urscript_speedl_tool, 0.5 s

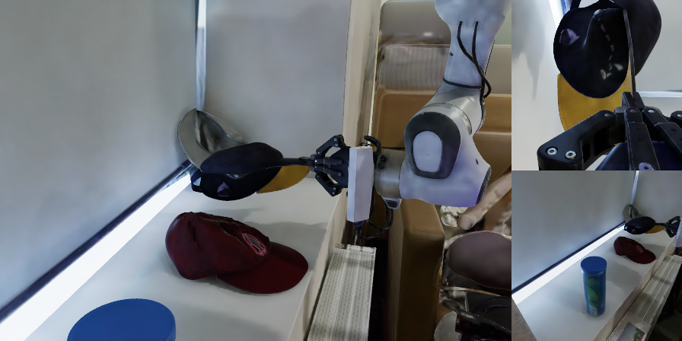R 107 253 870, -79 6 61, -1 -100 9, 1. Camera 420, 0 30 95, 100 0 0

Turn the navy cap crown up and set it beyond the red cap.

speedl(in_tool([-0.031, -0.043, 0.021, -0.07, -0.11, -0.39]), a=5)
rq_move(255)
